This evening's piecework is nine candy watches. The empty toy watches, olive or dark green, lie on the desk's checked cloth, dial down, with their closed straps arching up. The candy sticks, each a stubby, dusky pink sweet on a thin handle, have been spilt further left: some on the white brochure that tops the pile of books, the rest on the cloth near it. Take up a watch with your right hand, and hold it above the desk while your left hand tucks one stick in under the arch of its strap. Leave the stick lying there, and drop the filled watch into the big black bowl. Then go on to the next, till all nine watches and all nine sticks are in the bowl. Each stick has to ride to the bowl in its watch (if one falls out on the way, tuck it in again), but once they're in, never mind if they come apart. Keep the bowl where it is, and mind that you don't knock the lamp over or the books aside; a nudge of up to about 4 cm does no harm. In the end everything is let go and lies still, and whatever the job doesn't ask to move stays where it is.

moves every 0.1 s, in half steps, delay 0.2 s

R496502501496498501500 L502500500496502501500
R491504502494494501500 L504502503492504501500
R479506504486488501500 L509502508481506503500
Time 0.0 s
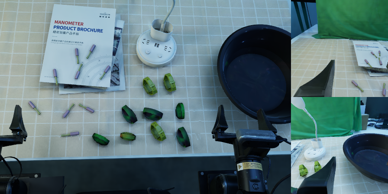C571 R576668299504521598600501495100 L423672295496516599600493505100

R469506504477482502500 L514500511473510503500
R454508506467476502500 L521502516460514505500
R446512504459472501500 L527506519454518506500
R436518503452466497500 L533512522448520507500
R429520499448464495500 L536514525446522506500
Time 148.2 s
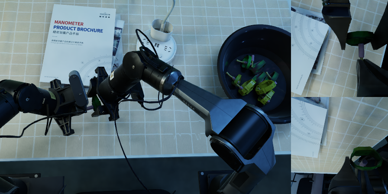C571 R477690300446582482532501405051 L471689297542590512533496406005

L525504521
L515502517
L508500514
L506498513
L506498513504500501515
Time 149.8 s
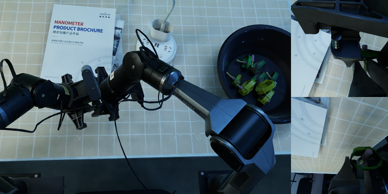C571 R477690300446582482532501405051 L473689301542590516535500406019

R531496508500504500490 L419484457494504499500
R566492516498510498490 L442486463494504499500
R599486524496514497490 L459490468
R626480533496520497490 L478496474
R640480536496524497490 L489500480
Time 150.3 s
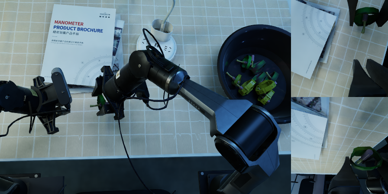C571 R485689302446583484528500404051 L458685296541590515534500406019

R646480535498528500490 L497502481
R646482533498530500490 L499502484
R646482533500534500490 L499502484
R644482533502536502490 L499502484
R644482533504536503490 L501502486
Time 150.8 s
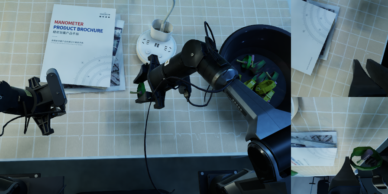C571 R514685312444583494507498400051 L457685296541590515534500406019

R644482533504538503490 L501500492
R643484532504540503490
R641486530502542502490
R641490530502546502490
R641492530500548502490
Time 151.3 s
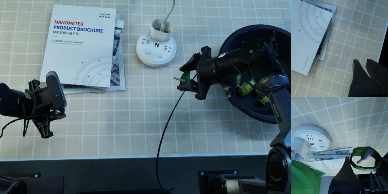C571 R544681321445582513478501403051 L457685294542590513534498406019

R643494532500550500490
R642496536502548500490
R641508538500544502490
R640518536500538502490
R628538534500526502490
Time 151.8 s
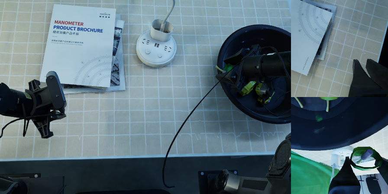C571 R571680328452582530449501414051 L457685294542590513534498406019

R617554530500516502490
R597560526502508500490
R583558525
R561544519
R544530516
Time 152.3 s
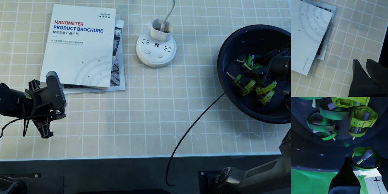C571 R596691334455582535437499423051 L457685294542590513534498406019

R526514511
R515504507
R511500506
R509500506
R509500504
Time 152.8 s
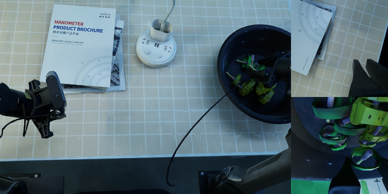C571 R601695336456582536437499422051 L457685294542590513534498406019

R509500504
R508500503
hold
hold
hold
hold
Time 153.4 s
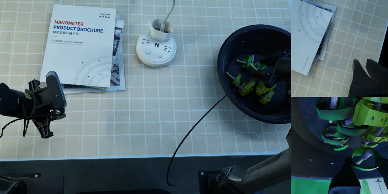C571 R602695337456582537436501423051 L457685294542590513534498406019

R500500500500498500520
R498500500500498500520
R498500500500498500513
hold
hold
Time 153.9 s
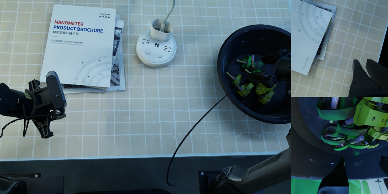C571 R602695337456582537436501423069 L457685294542590513534498406019

hold
hold
hold
hold
R498484500500500498500
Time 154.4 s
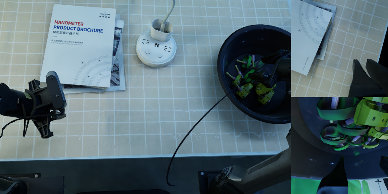C571 R602695337456582537436501423069 L457685294542590513534498406019

R500466500503502496500
R498440498503506494500
R499418496506506491500
R497426495504506491500
R497442495503504492500
R495468495
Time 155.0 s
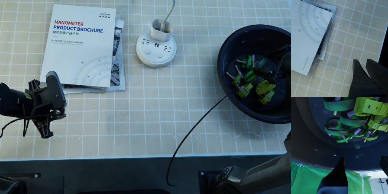C571 R603686337460582541434506425069 L457685294542590513534498406019

R495484495
R495492495
R494492497
R494492497
R496494497
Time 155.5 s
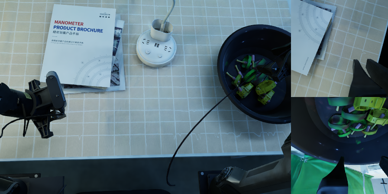C571 R603682337463582543433508426069 L457685294542590513534498406019

R498496498
hold
hold
hold
hold
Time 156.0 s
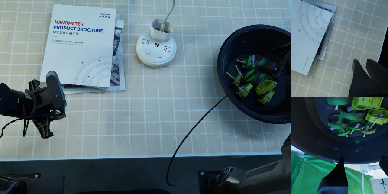C571 R603681337463583542433508426069 L457685294542590513534498406019

hold
hold
hold
hold
hold
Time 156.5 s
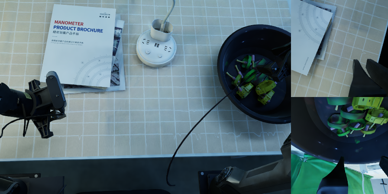C571 R603681337463583542433508426069 L457685294542590513534498406019

hold
hold
hold
hold
hold
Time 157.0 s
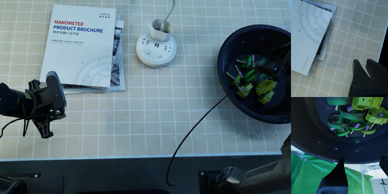C571 R603681337463583542433508426069 L457685294542590513534498406019

done
